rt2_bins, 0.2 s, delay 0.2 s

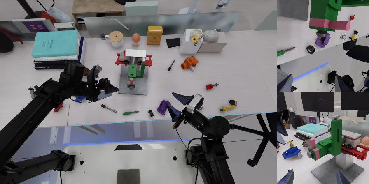R 225 -174 253, 69 72 2, 72 -69 -12, 53. L 276 63 225, 18 -74 -65, 4 -65 76, 51. Camera 32 -29 793, 39 -3 -92, -4 -100 1

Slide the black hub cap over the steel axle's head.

0 128 128 128 129 129 128 98 126 126 120 133 105 114 104
